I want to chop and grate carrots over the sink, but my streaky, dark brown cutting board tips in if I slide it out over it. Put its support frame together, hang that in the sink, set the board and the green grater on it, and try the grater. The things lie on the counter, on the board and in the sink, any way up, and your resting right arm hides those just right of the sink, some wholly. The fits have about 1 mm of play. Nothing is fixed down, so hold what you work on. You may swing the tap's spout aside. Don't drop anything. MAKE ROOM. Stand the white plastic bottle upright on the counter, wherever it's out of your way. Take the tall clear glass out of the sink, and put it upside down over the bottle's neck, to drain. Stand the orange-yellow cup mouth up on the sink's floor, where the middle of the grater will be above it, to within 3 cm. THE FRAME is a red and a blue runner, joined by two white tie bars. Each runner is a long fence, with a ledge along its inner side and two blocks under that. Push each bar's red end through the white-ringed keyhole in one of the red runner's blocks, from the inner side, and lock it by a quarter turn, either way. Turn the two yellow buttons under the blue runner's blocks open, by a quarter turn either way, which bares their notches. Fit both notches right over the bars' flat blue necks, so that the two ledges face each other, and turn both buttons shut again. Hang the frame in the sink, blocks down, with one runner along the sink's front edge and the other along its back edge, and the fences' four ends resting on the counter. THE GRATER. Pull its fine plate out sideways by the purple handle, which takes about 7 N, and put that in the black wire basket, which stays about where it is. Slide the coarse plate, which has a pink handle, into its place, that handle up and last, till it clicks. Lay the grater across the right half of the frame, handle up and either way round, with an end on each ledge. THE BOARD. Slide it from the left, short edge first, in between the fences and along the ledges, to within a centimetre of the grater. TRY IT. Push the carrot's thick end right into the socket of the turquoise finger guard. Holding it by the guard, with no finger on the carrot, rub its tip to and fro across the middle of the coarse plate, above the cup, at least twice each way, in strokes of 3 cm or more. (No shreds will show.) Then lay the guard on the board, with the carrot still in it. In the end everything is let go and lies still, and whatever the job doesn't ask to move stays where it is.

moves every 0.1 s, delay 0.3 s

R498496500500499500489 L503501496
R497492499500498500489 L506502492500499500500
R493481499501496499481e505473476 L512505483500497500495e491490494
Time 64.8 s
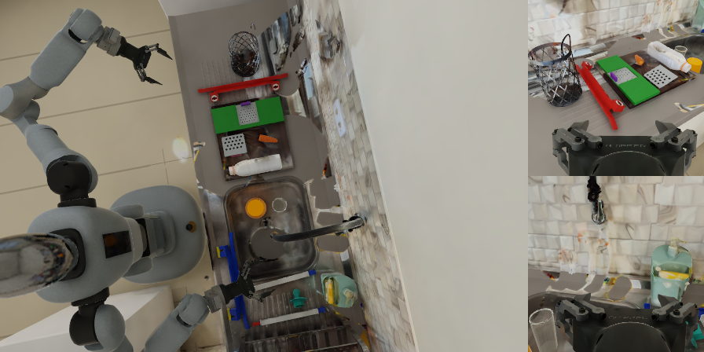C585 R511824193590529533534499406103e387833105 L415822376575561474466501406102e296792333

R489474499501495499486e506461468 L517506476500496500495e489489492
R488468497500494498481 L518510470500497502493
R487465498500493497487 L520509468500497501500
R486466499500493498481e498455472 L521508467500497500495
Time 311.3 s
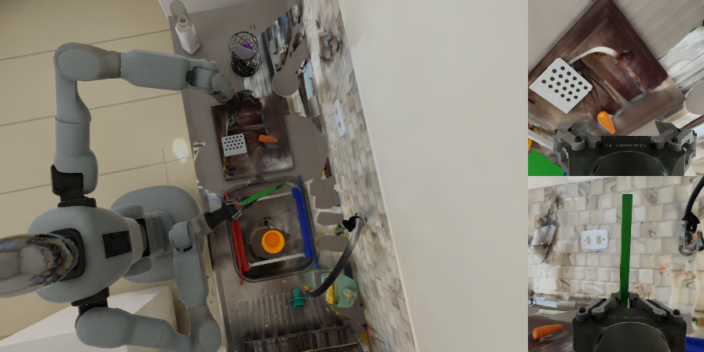C585 R496823260589496544545500410012e449814140 L486838337539590481555494584102e375727347

R500502499 L489511481500519502500
L490510480500520502500
L489510481500519502500
Re487517497 L490508481501518501500
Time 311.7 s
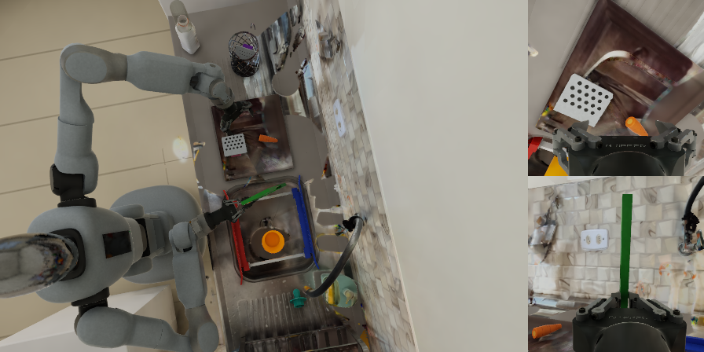C585 R496823260589496544545500410012e446817139 L482842328531591472574496567102e379727346

Re485519497 L491507482501516501500
R501503498 L493505486500512501500
L494504489500510501500
L495503492500508501500
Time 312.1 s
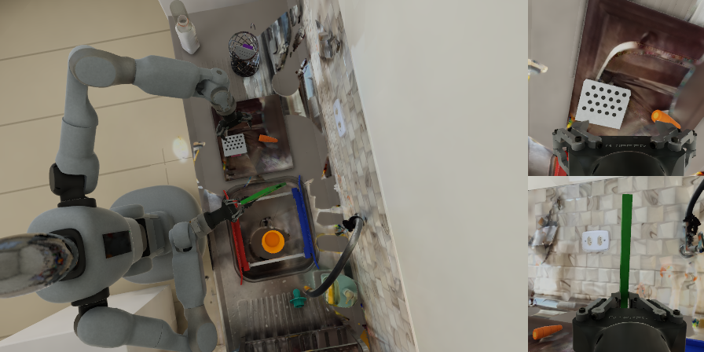C585 R496822260589496545545500411012e444820138 L477846320520592465590497544102e384727344

Re489513499 L496502492501507501500
Re487515499 L497502495501506501500
R500502499 L497501494500505501500
L498501497500503500500
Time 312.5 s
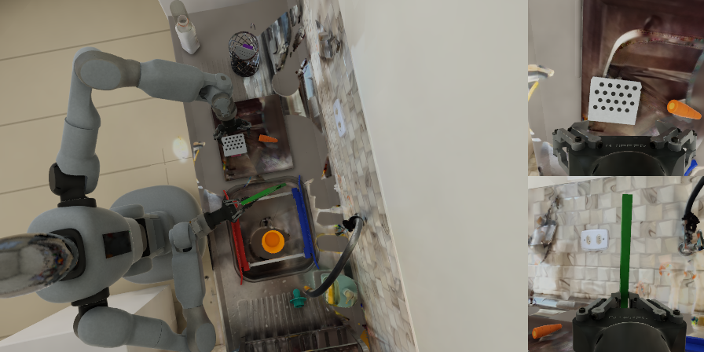C585 R496822260589495545545500411012e442822137 L474847315513592463595499530102e388727343

L499501498500504500500
Re490511500 L498501496500504500500
Re489512500 L498502496501504500500
L499501497501503500500
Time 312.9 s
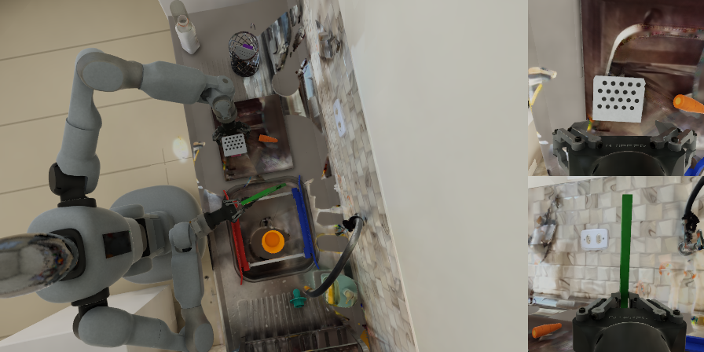C585 R497823260589496544544500410012e440825137 L473848313510592462597499525102e389727342

L499500497
hold
hold
hold
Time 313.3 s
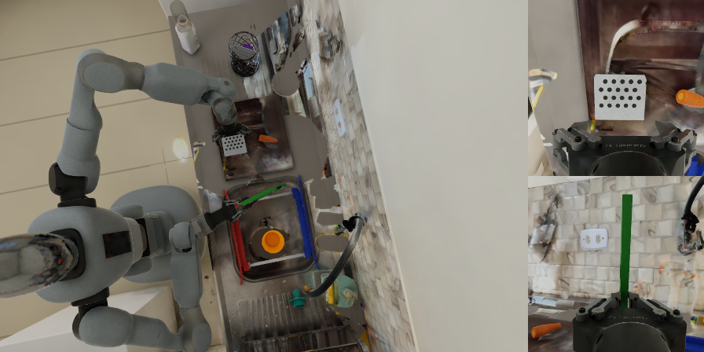C585 R497823260590496544544500410012e438827137 L472848312509592462598499520102e390726341

hold
hold
hold
L500504499
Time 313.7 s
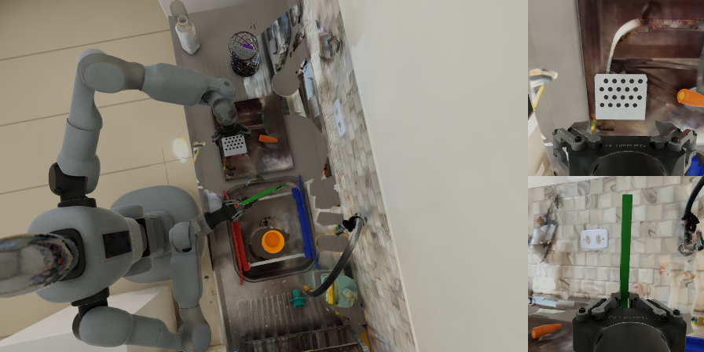C585 R497823260589496544544500410012e438827137 L472848311509592462598499520102e390726341

L501508498
L500514496
L500517494499501501500
L499512495
L502510497
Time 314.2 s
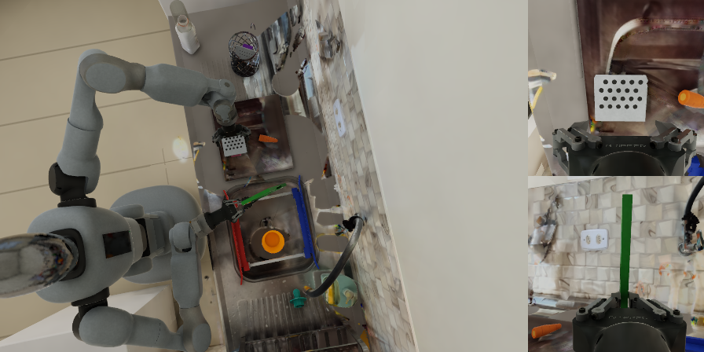C585 R497823260589496544544500410012e438827137 L472850311509592462598499520102e391727341

L504509498
L501509497
L501507498
L502506497
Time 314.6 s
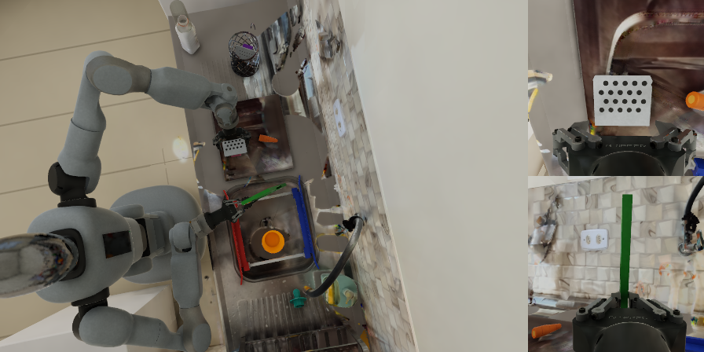C585 R497823260589496544544500410012e438827137 L472855309507592462598500519102e394729341

L501506497
L502506497
L501504498
L501504498
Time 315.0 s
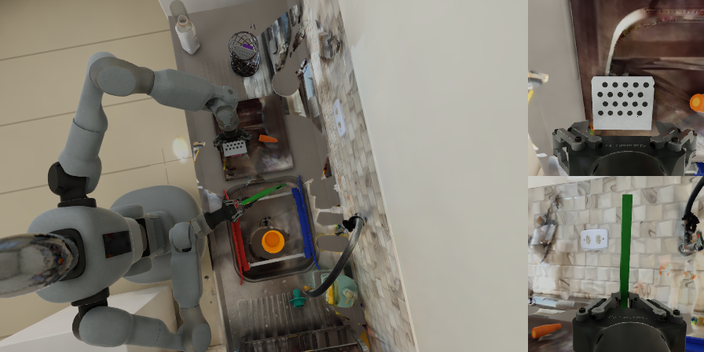C585 R497823260589496544544500410012e438827137 L472858308507592462598500519102e396730341

L502504498
L501503499500500500460
L501501500500500499460
L501500500500500499460
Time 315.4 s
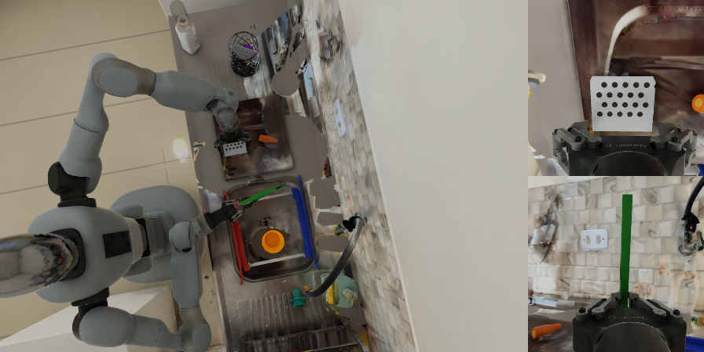C585 R497823260589496544544500410012e438827137 L472860307507592462598500519102e397731341

L500500500500500500460
L500500500500500500460
L500500500500500500460
hold
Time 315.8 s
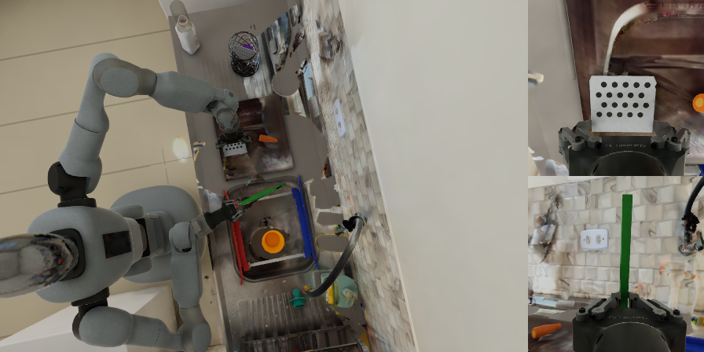C585 R497823260589496544544500410012e438827137 L473860307508592462598500519092e397731341

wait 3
L501495500
L501491500
L503482499498498501490
L505477497496497502490
L513477495492494503490
